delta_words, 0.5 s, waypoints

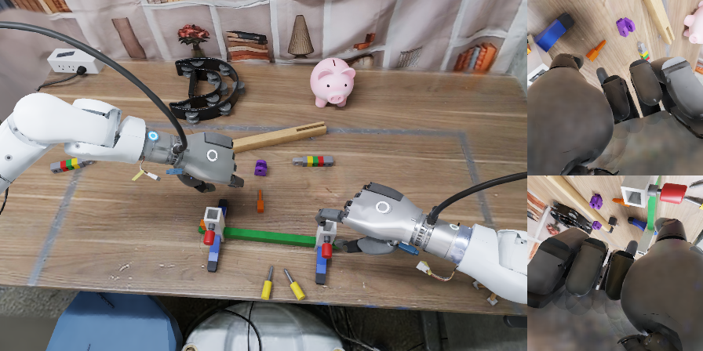R 129 625 268, -37 90 23, 60 42 -68, 34, tips -39 -143 234, -38 -188 235, -9 -140 134, 11 -142 126, 27 -153 114. L -89 646 384, 0 96 30, 97 -7 23, 26, tips -39 151 227, -38 184 227, -13 148 138, 9 151 137, 24 157 119. Camera 786, 0 85 53, 100 0 0

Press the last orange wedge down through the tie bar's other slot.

R left 24 down 5 away 8 tipaway 9 ccw 7 tipright 9 close 1l500500500 L left 73 up 12 away 6 ccw 10 tipright 3 open 2t500501500i500499500
